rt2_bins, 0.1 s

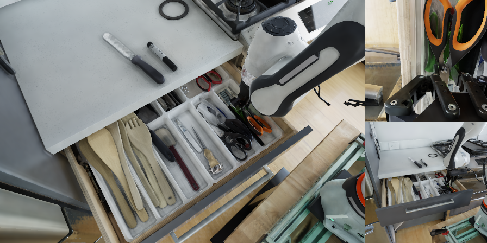R 400 -7 -114, 0 -1 -100, 11 99 -1, 28. Camera 222 414 574, 35 -29 -89, -64 -77 0

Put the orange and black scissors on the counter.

0 128 128 128 128 128 128 176
